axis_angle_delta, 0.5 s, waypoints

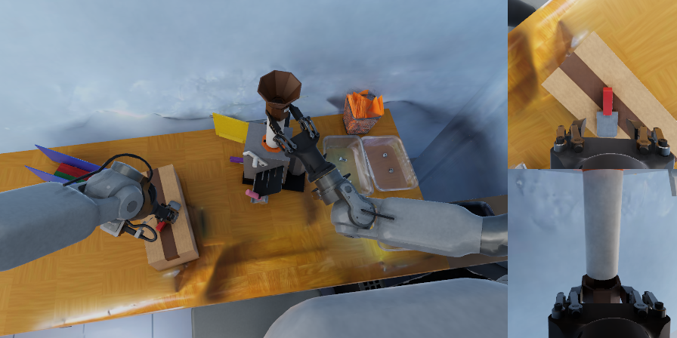R 579 -85 327, 85 44 29, -46 89 1, 54. L 420 225 141, 17 -10 -98, 54 84 0, 61. Camera 103 34 990, 44 -6 -90, -13 -99 0

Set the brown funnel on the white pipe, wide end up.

right position: 0.1 0.2 -1.4; rotation: 0.03 0.99 0.11 0.6; gripper: 1.4
left position: 0.0 0.0 0.0; rotation: 0.04 0.38 0.92 0.1; gripper: 6.2
